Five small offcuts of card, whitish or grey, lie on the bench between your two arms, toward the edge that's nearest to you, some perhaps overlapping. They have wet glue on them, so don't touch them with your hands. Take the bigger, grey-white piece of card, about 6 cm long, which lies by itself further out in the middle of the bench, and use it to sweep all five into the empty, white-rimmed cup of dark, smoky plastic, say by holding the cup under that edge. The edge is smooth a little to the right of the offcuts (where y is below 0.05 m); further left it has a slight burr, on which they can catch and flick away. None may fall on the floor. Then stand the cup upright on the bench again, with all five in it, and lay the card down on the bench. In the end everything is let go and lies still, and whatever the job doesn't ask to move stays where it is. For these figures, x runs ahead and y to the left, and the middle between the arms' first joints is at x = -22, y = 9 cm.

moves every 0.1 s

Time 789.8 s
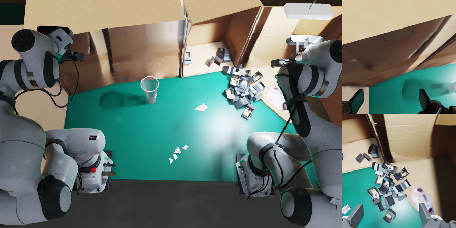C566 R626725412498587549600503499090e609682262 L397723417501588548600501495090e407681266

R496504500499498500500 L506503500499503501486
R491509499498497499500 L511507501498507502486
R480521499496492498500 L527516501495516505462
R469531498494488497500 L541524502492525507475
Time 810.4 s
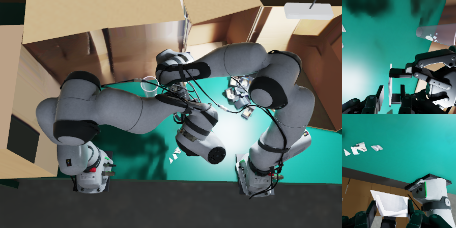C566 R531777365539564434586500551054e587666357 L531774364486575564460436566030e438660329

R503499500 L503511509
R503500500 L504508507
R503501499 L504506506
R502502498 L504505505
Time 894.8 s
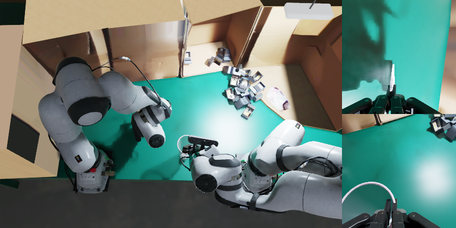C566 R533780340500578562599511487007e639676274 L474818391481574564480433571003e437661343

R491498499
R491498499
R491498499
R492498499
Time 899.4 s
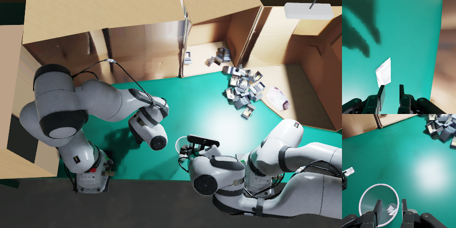C566 R531762332501581559598511483036e646679275 L477803384482575564478434571027e423656331

R500461501503497499500e514514494 L498462496
R501475504503497499500e509511494 L497477497
R502485507503497499500 L496489498
R502491508503497498500 L496497498499501503500
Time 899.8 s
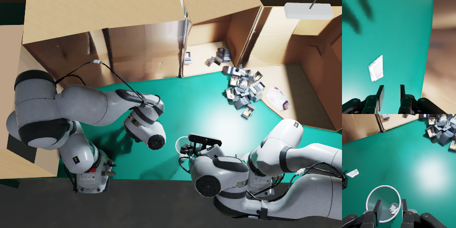C566 R531756331500580560598512483036e648681274 L476795384484574565478433571030e413654325

R502494508502497498500 L497500498499500503500
R502495508502497498500
R501495508502497498500
R501495507502498499500 L502499501
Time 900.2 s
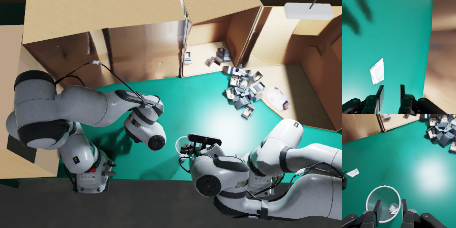C566 R531755331500580560598511485036e649682274 L475796383482574565480433571030e413654325

R501496507 L503499502
R501497506 L503499502
R501499505 L503499502
R501500503 L502500502
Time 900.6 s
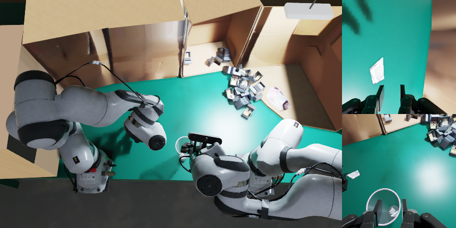C566 R531754333500579561598511486036e649682274 L476795383482574565480433571030e413654325

L501501502
hold
hold
hold
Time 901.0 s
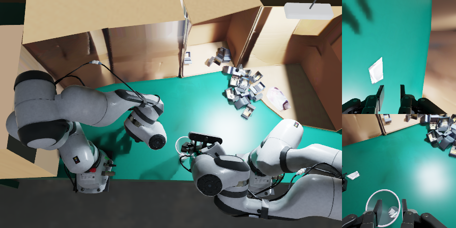C566 R531754333500579561598511486036e649683274 L476795383482574565479433571030e413654325

hold
hold
hold
hold
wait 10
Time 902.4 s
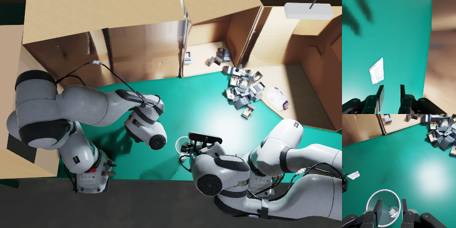C566 R531754333500579561598511486036e649683273 L476796383482574565480433571030e414654325

hold
hold
hold
hold
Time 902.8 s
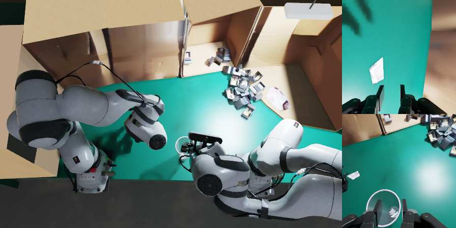C566 R531754333500579561598511486036e649683273 L476796383482574565480433571030e414654325

hold
hold
hold
hold
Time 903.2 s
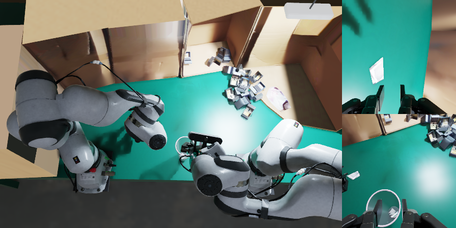C566 R531754333500579561598511486036e649683273 L476796383482574565480433571030e414654325

hold
hold
hold
hold
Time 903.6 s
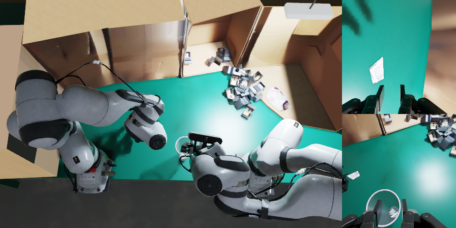C566 R531754333500579561598511486036e649683273 L476796383482574565480433571030e414654325

done
